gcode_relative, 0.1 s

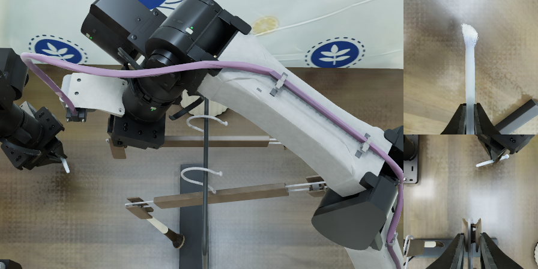R 203 113 282, -2 46 -89, 100 2 -1, 13. L 259 266 95, 5 -28 -96, 68 -69 23, 6. Camera -83 -8 808, 48 1 -88, 2 -100 0

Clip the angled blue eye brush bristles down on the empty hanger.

T1 G91 G1 X-0.2 Y0.0 Z-0.4 A0.0 B0.0 C0.0 S0.2
T2 G91 G1 X-2.7 Y-9.3 Z3.5 A-2.8 B2.5 C1.4 S0.0
